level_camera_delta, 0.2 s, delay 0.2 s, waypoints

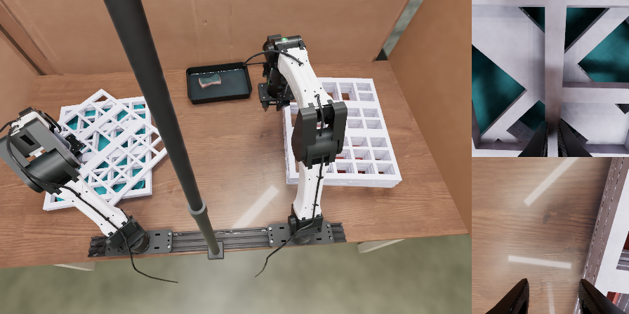R 113 689 547, -2 100 5, 100 2 9, 38. L -558 817 417, -3 100 5, 61 -2 79, 8. Camera 873, -1 88 47, 100 1 0

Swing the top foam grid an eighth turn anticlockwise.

R428502504500503498501 L502498496499497502532
